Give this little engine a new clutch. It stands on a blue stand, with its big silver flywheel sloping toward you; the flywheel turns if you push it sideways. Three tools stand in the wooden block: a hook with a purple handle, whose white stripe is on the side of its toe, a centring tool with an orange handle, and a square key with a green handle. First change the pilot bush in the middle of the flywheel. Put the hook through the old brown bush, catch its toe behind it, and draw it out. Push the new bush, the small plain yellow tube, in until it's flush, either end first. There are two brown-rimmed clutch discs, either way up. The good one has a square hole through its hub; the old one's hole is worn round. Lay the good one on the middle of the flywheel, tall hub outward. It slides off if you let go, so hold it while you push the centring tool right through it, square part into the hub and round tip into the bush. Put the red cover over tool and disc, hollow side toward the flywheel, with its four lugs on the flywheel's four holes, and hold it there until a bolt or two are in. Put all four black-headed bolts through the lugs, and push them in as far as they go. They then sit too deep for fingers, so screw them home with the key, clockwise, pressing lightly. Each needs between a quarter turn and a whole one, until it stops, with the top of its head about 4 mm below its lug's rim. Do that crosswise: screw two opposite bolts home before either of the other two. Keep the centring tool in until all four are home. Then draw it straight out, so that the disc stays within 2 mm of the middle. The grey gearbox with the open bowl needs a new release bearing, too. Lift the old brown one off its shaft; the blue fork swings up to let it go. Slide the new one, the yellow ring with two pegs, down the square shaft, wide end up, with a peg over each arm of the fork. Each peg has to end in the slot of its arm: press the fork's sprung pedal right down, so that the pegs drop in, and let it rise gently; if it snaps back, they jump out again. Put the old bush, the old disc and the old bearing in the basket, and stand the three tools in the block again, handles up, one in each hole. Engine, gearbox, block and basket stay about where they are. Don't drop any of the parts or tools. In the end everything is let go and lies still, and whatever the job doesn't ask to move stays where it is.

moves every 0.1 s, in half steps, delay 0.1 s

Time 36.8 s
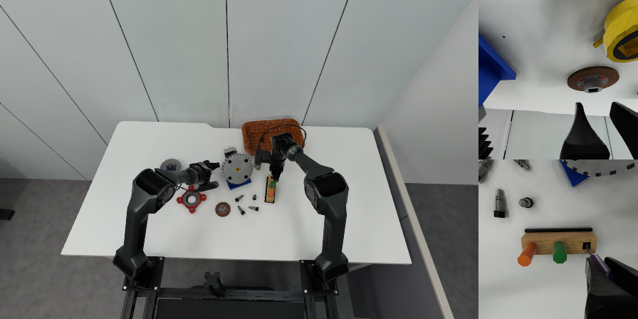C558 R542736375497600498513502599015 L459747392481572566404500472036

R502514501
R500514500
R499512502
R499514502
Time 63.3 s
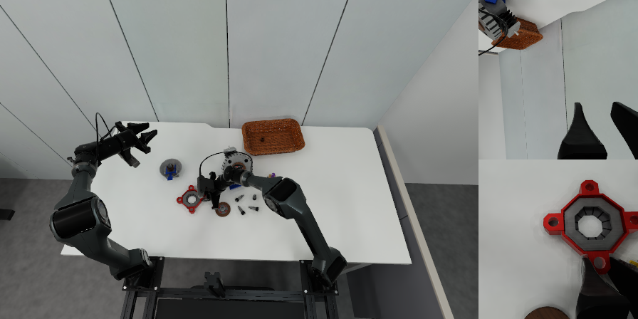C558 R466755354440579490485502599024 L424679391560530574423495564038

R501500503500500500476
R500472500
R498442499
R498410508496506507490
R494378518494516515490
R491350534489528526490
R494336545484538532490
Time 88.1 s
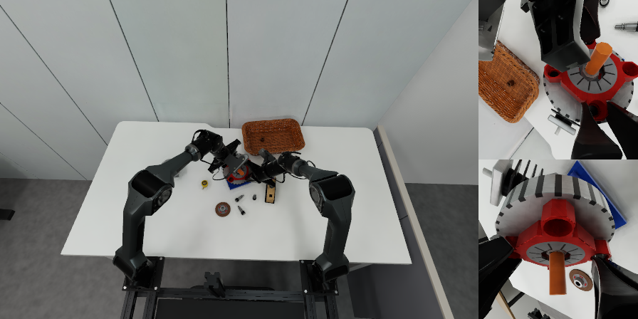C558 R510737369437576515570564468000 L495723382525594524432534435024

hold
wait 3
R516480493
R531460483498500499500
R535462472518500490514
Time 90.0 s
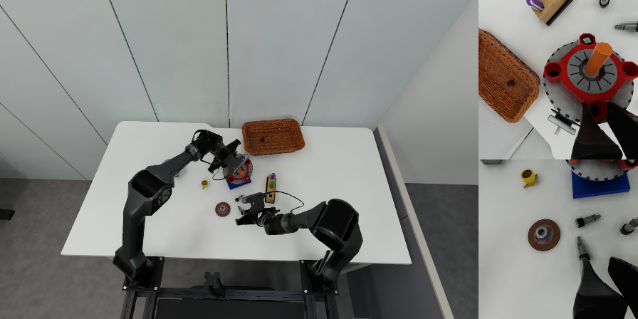C558 R511747334460573555587511548029 L495723382525594524432534435024

R488532505527482490500
R491520511509494501500
R494508506
R495498504
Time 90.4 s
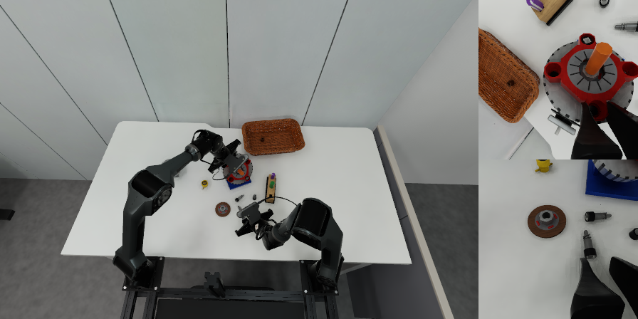C558 R510751334459569559582501557029 L495723382525594524432534435024

R498498503
hold
hold
hold
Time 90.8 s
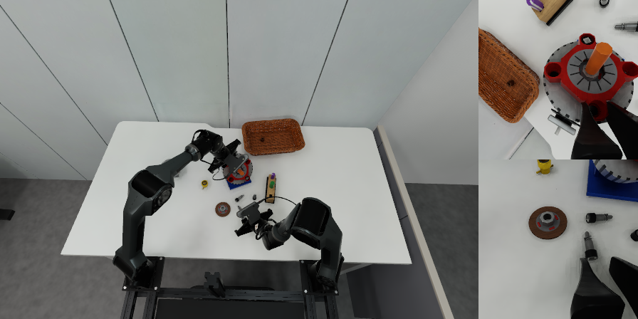C558 R509751334458569559582501557029 L495723382525594524432534435024

hold
hold
hold
R500510504501502498500
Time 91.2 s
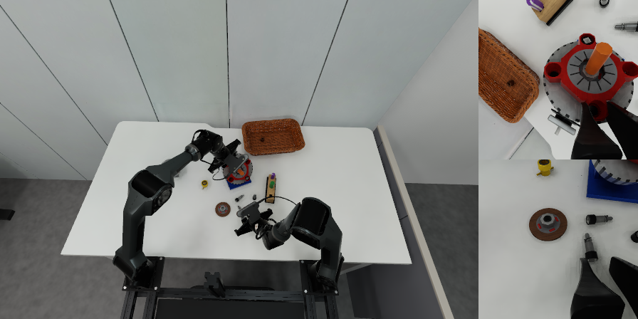C558 R509751334458568560582502557029 L495723382525594524432534435024

R497520510
R491524516
R487522518
R488516512
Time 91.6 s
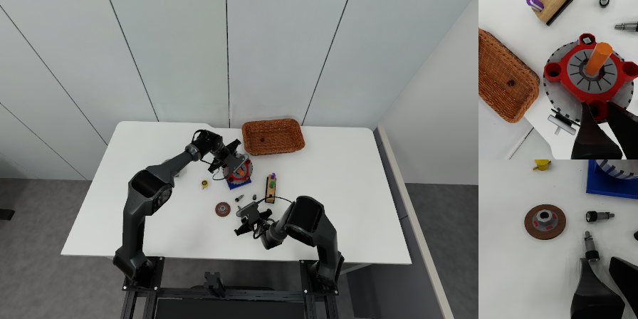C558 R509755336459569560583500556029 L495723382525594524432534435024

R491512507
R496506502
R496502502
hold
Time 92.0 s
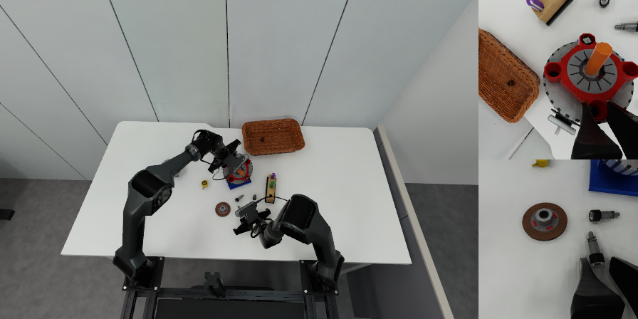C558 R508757337459569560583500556029 L495723382525594524432534435024

hold
hold
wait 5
R500500500500500500470
R500500500500500500470
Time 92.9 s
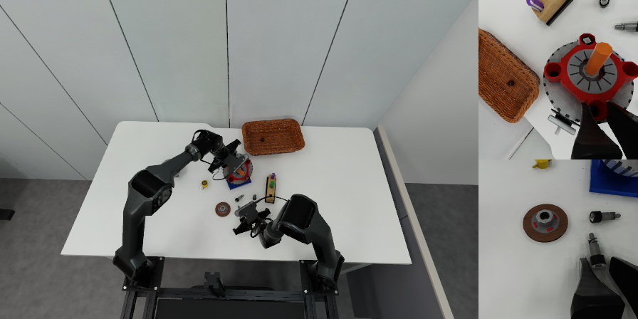C558 R508756337459569560583501556017 L495723382525594524432534435024

R500500500500500500484
R500500500500500500484
R500500500500500500484
R502472501
R506442501498502499490
R514422513478518515490
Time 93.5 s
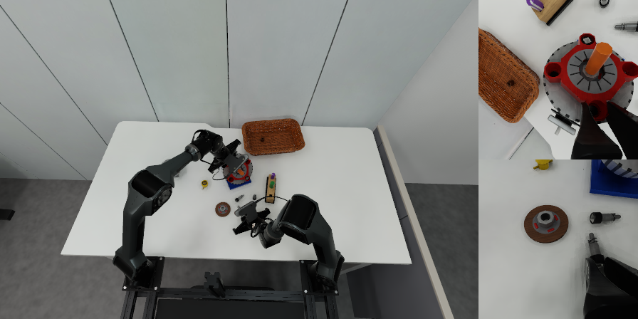C558 R507753337458568560583501556017 L495723382525594524432534435024

R522416522456536532490
R527420532439546545490
R528422535436548550490
R529424538445546551490
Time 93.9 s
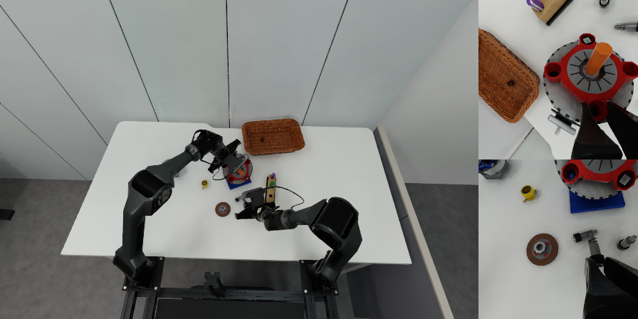C558 R511739344458575551590530531016 L495723382525594524432534435024

R528426540455544550490
R525430545451544552490
R523430548446542556490
R516430549439538564490
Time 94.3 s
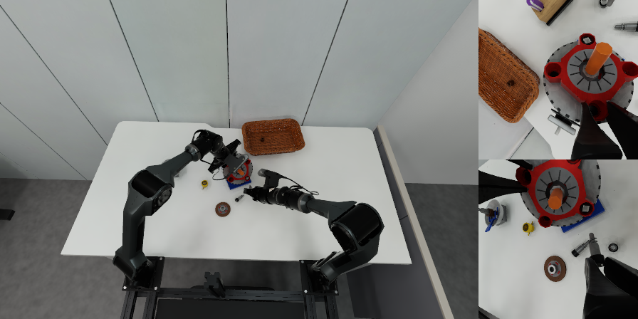C558 R517729353450575543581558493016 L495723382525594524432534435024

R511430548437532568490
R501436549435524571490
R495440548433518574490
R486442547434508577490
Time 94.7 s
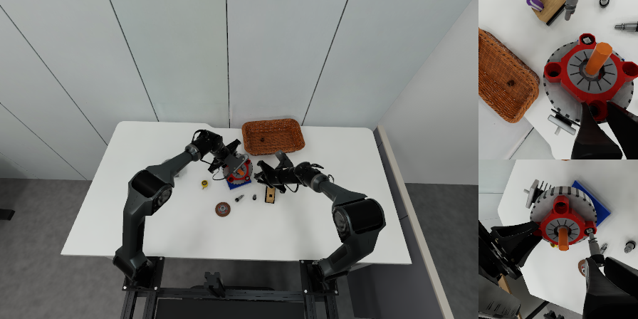C558 R520718365432566531551574456016 L495723382525594524432534435024

R482438547436500581490
R477466542459496557490
R478494538481494533490
R481506524494494515490
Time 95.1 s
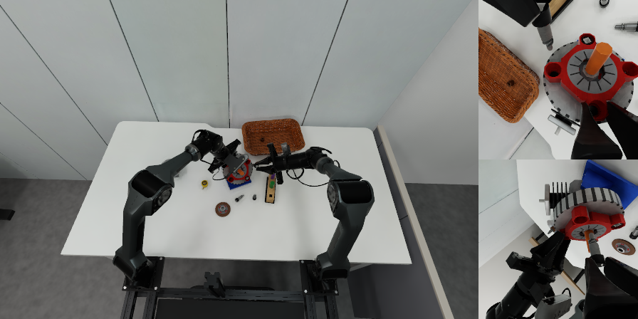C558 R518714375414548519526572435016 L495723382525594524432534435024

R484504511499496509490
R484496504499496509490
R485494503502496508490
R484490500502494508490
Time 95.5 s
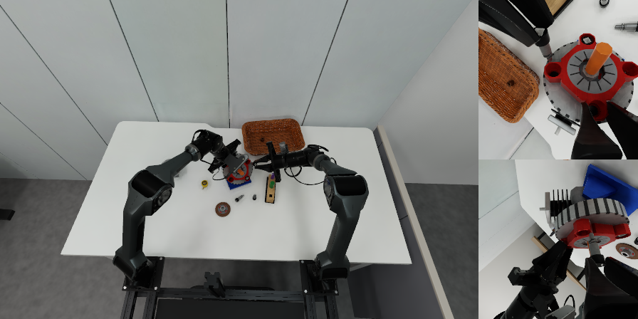C558 R518717378414548518525571434017 L495723382525594524432534435024

R486488496503494506490
R487486495501494505490
R488484493501494505490
R488484493501496505490
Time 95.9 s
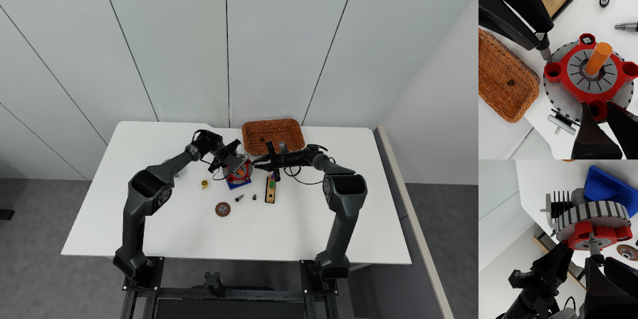C558 R518717378414547518525571435017 L495723382525594524432534435024

R489486491500496507490
R489488491501496505490
R492490493
R496494495
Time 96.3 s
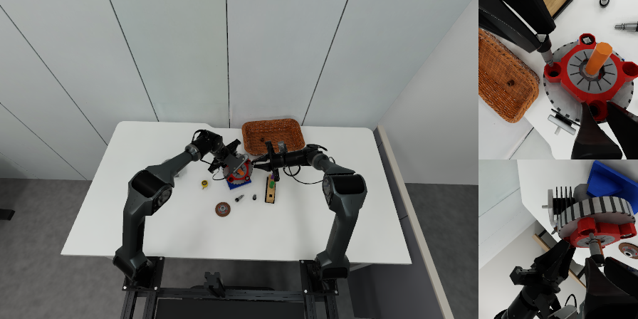C558 R516716378413545517525572435017 L495723382525594524432534435024

R499496497
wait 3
R500498500502498501490
R497498501504496500490
R496502507
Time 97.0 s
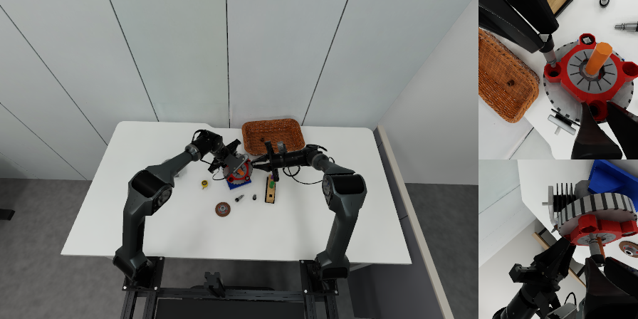C558 R516716377412545516525573436017 L495723382525594524432534435024

R497508512
R496510514
R496514514
R494516515
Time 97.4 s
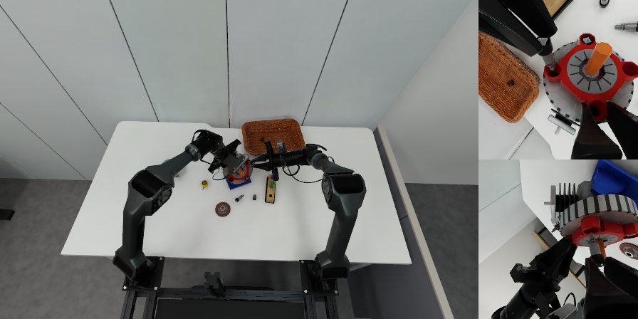C558 R516716378412544516526574437017 L495723382525594524432534435024

R496514511
R496514514
R495516516
R496514514
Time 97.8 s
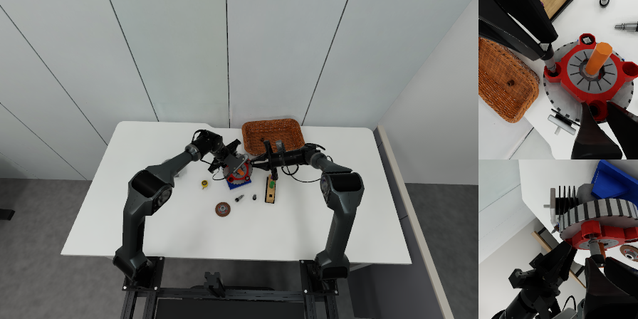C558 R515718380412544516526574437017 L495723382525594524432534435024

R498514515
R500514516
R499514518
R494516518
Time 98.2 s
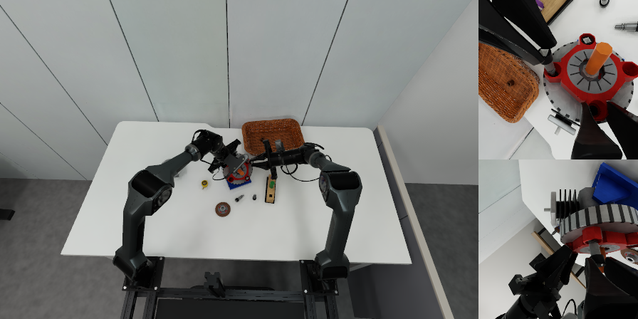C558 R515719381412544516526574437017 L495723382525594524432534435024

R495514516
R494514515
R495512513501508494490
R492512509503516488490
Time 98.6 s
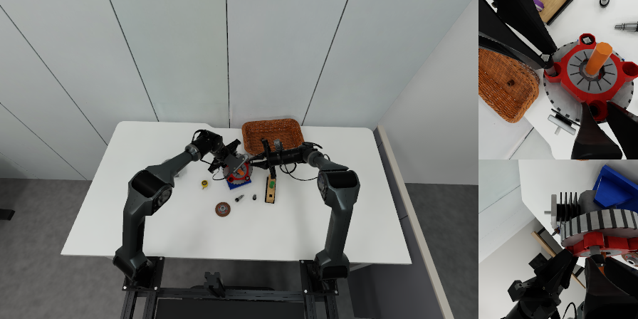C558 R514720382412544516526574438017 L495723382525594524432534435024

R493510508505520484490
R494508506507524481490
R496506507507524481490
R496504507507524481490
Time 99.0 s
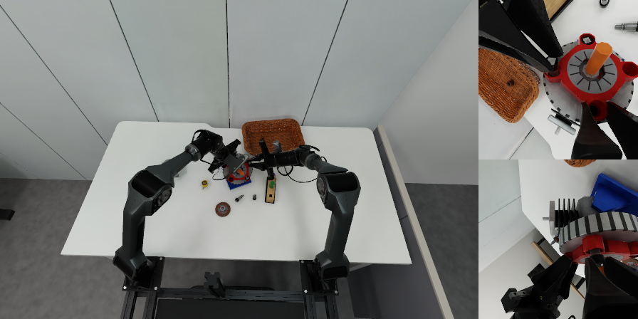C558 R512722382418552526527573438017 L495723382525594524432534435024

R496506511505516487490
R496508514504510493490
R498508511502504497490
R501506510
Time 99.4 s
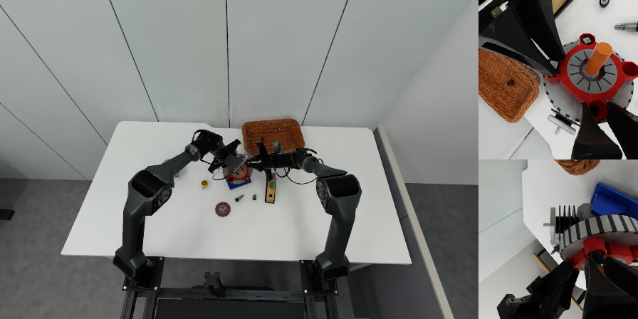C558 R511722383422555531527573438016 L495723382525594524432534435024

R499506509501502498514
R501506510501504498507
R499504509
R502506508
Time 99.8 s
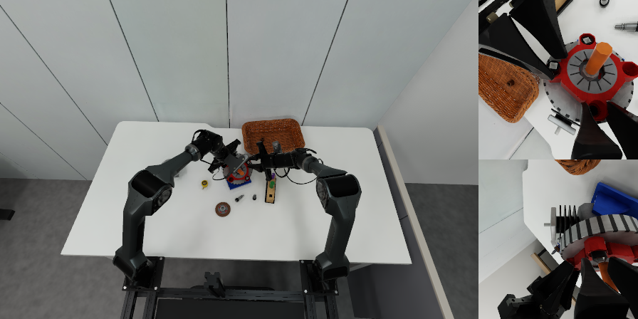C558 R511722383422555532526574438023 L495723382525594524432534435024

R503506506
R502506504
R501504503
R499500497
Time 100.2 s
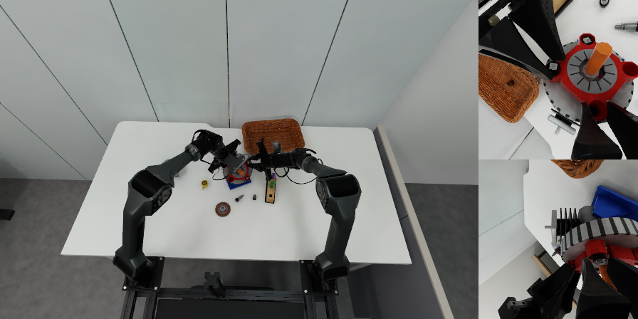C558 R511723384423555533526574438023 L495723382525594524432534435024

R501494491
R500494488
R500490484
R501486482
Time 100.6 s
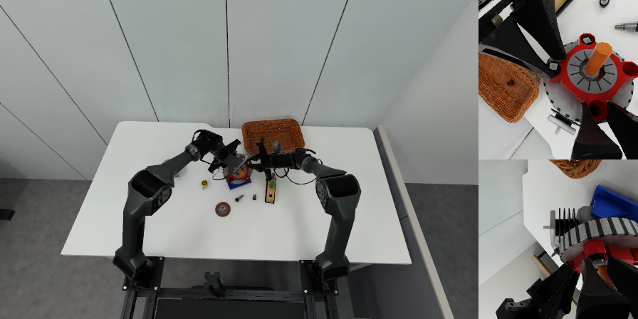C558 R511723383423556532527573437023 L495723382525594524432534435024

R500484484
R500488488
R500492493
R501492494
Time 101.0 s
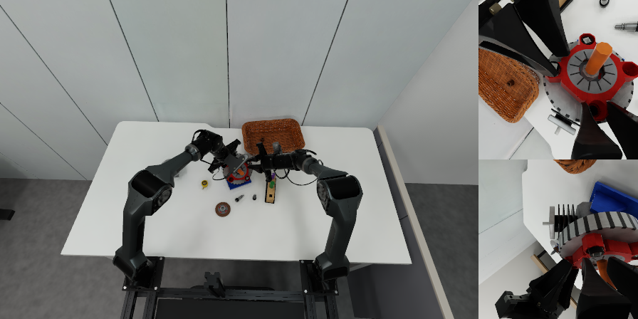C558 R511722381423555532527573438023 L495723382525594524432534435024

R501492494
R501494494
R502494497
hold
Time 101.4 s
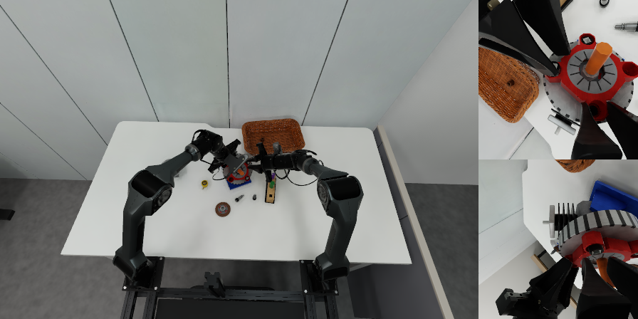C558 R511721381423555533527573438023 L495723382525594524432534435024

hold
hold
hold
hold
R500500500498500499476
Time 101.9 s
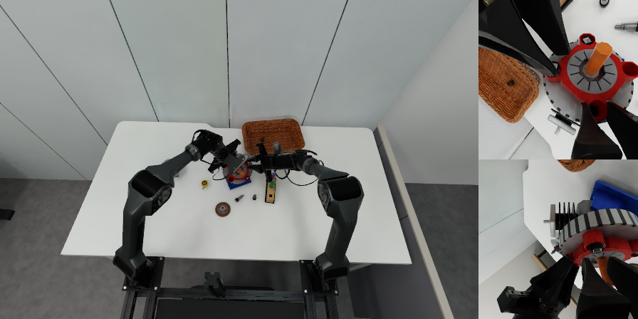C558 R511721381423555533526574438023 L495723382525594524432534435024

R500500500498500499476
R500500500500500500491
hold
hold
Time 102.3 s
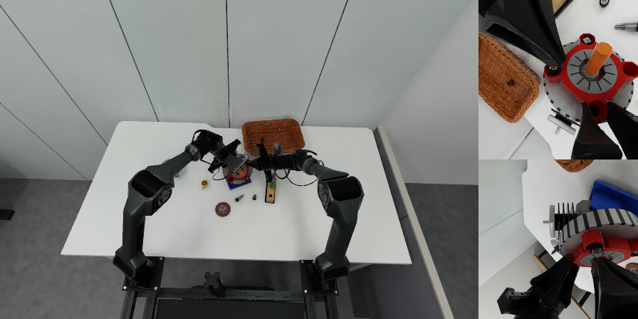C558 R511721381423555533526573437000 L495723382525594524432534435024

hold
R497504505
R497508510
R497506510
R496510511
R493516512
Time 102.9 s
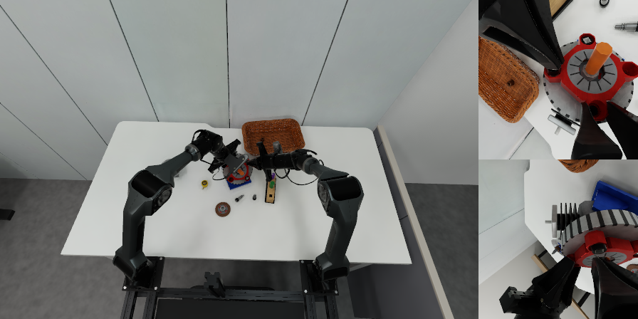C558 R511721382423555533526574438000 L495723382525594524432534435024

R492520514
R491522516
R495518513
R497512510
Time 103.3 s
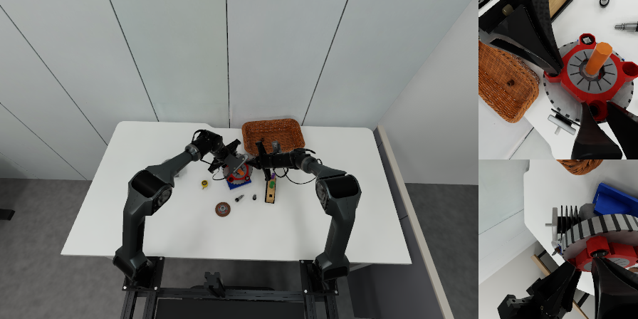C558 R510722383423555533527574438000 L495723382525594524432534435024

R497510505
R498508503
R498510503
R498510503
R498508503
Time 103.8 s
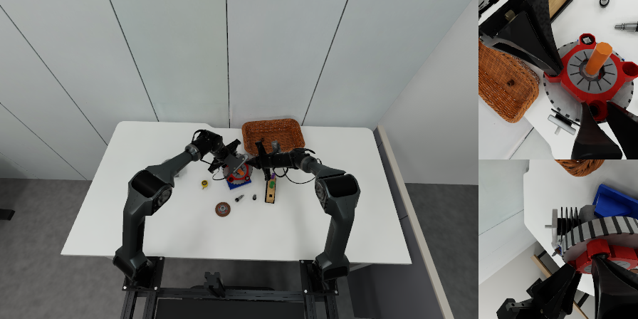C558 R510723384423555533527574438000 L495723382525594524432534435024

R498508503
R499508502
R499508502
R499508502
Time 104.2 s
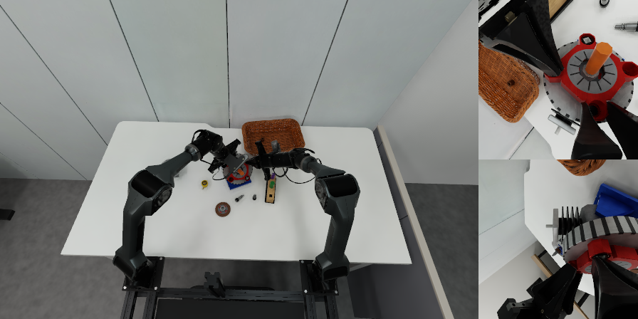C558 R510722384423555533527574438000 L495723382525594524432535435024

R499508502 L500500500500500500517
R499508502 L500500500500500500517
R499508502 L500500500500500500514
R501508503
R499508502
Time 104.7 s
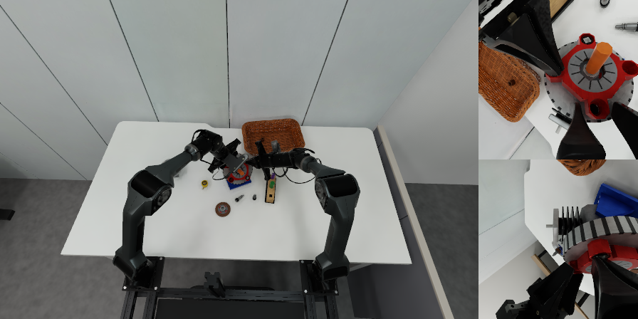C558 R510722384423555533526574438000 L495723382525594524432535435040

R499508502
R501508503
R515494490 L491478492
R528482479 L481454484499498502500
R537488468516502477514 L479450469500476493500
R542490460536502454507 L479462460499452486500
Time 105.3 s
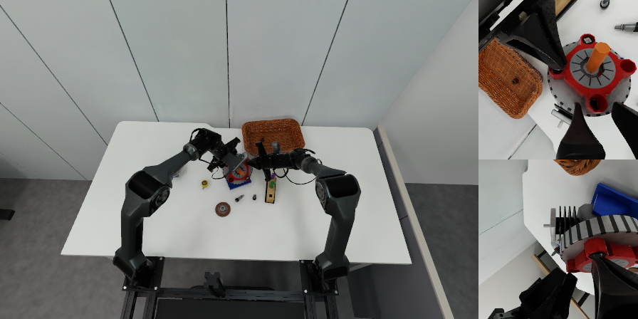C558 R512722382425557533528573438004 L494716381526593525435536433040

R545500455549500436505 L484498449497428473500
R542508448553496429500 L489526443497416466500
R547514444553492429506 L497548445492412458495
R550516443552490431500 L503554451489412452495
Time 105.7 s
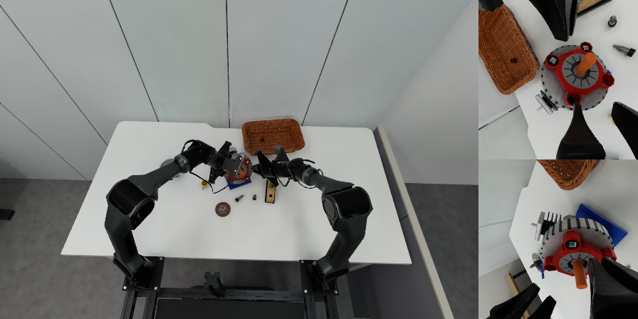C558 R518725373447569549556572459010 L492718370528590535475542413038

R550520443547484435507 L508558447483414446495
R549520445540482440505 L509558441481418442500
R546520446541476438507 L515574435473424443500
R543518446542474436505 L517588431466428443500
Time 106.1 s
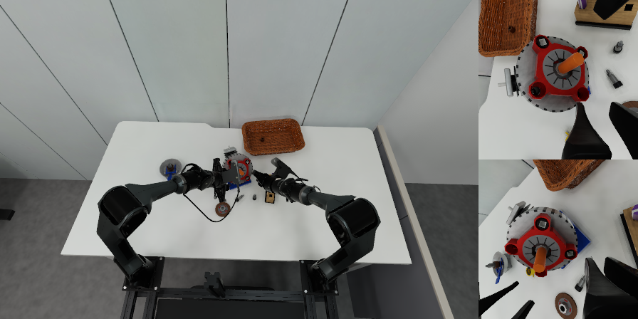C558 R525731362467572561582554480019 L493728360535585540529531410034

R540516452546472434507 L520600438463436448500
R537514457547470432505 L519610444457440454500
R534508466548466433506 L522592471470462468500
R530508473549464432500 L523570493484482484500
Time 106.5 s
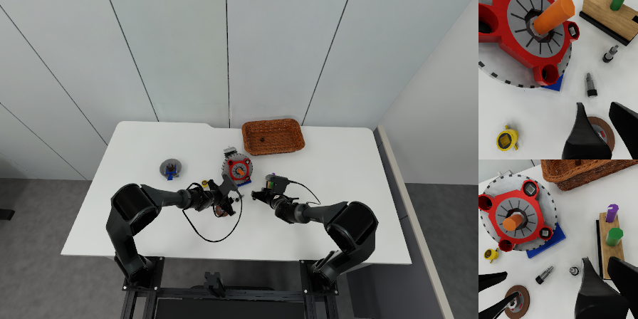C558 R531735354482566573597522505027 L496745351542583537563502423034

R520504486534476455500 L517540503497494494500
R510496494520486477500 L510518503
R503494499509494493500 L505506503
R503496499504496498500 L503504502
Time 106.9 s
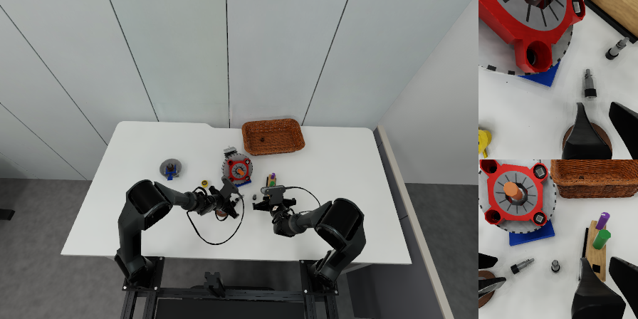C558 R533736353486558580599501517029 L497749351543583536566499424034

L502504501
R504498498 L502504501
R503498499 L502504501
hold
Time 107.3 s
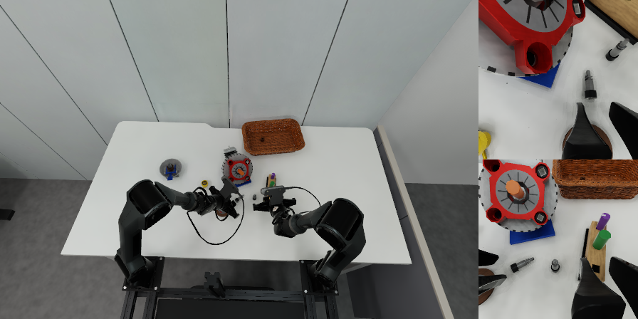C558 R533737352485558580598500518029 L498750351544582537565499424034

hold
hold
hold
L505510503500502500500
L512520507500504500500
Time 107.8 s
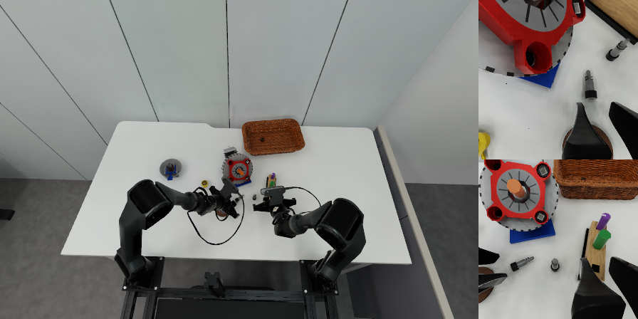C558 R533737352485558580598500519029 L498750351544582537565499424034

L516526512
L518526513
L510520511
L503516506
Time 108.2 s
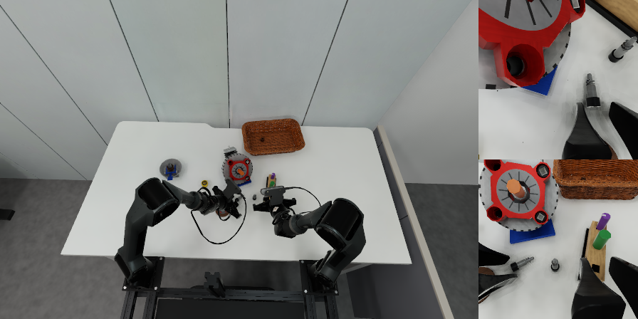C558 R533736352485558580598500519029 L501754353544582536564499423034

L500508504
L498504503
L498500503
L498500503
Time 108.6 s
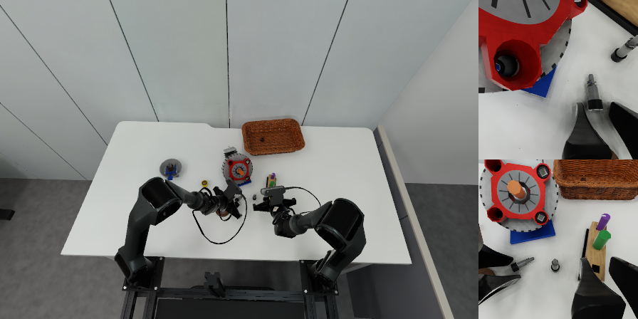C558 R533736352485558580598500519029 L501756353544582536564499423034

L496500502
L496500502
L496500502
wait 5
L500500500500500500467
L500500500500500500467
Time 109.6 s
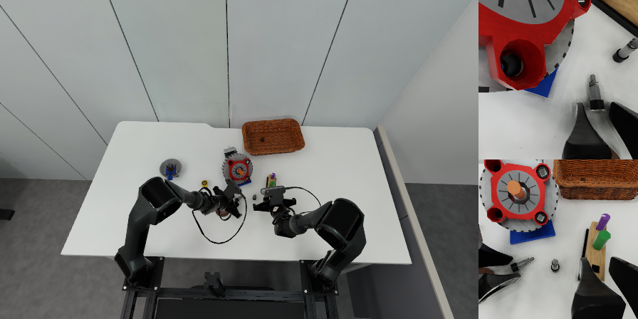C558 R533736352485558580598500519029 L501756353544582536564499423019

L500500500500500500482
L500500500500500500485
L500500500500500500485
L500500500500500500485
L495474497
L490450497
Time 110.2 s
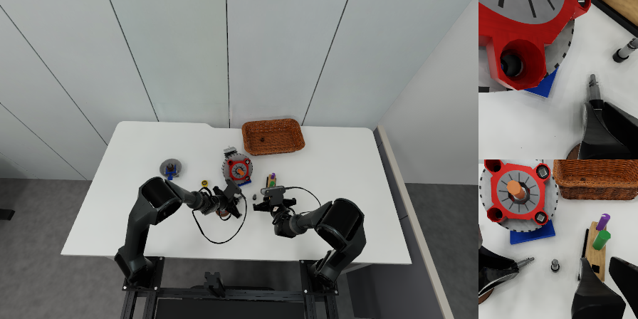C558 R533736352485558580598500519029 L501755353544582536564499423016

L467428481486478496490
L444420465472454493490
L433420468458434485490
L439422473450426478490
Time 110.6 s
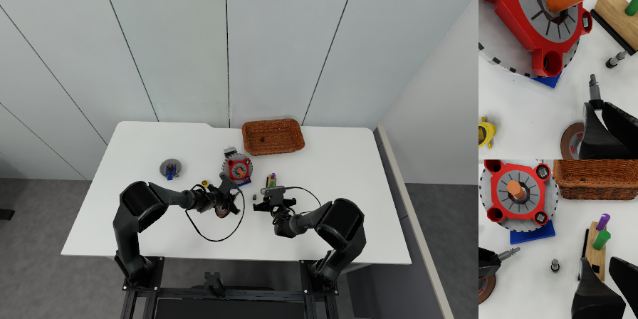C558 R533736352485558580598500519029 L494741351541583536577489438016

R466516494 L452422491448422470490
R431530487499502502500 L460422505450420463490
R420542490 L477420519451420457490
R430546496 L490418529451420453490
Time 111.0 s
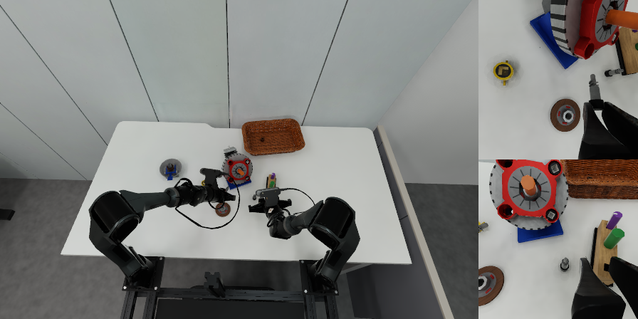C558 R525739351484558580598501519029 L488729351541585532591462483016

R458546508 L506422538448424451490
R478544515 L516426544446428450490
R488530512 L528430547444434449490
R493516508 L537436547442438449490
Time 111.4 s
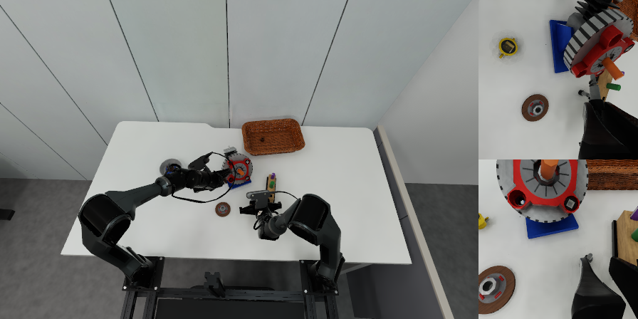C558 R521746352485558580598501518029 L489716359551581530573441534016

R495508504 L549448543436444451490
R496506502 L559454542433448449490
R496506502 L542480536453468465490
R496506502 L520502530473486482490
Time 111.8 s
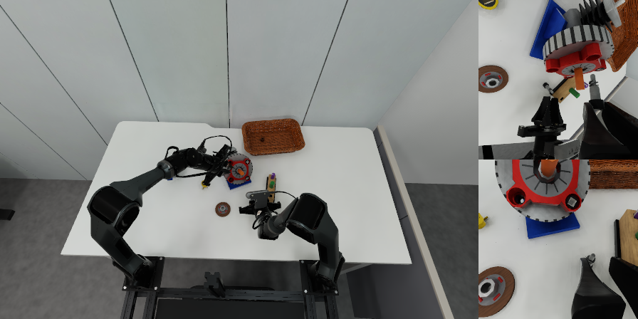C558 R520746353485558580598501518029 L497709369563574523541443571016

R497504501 L504514521490498494490
L501512514
L502508508
L503506506
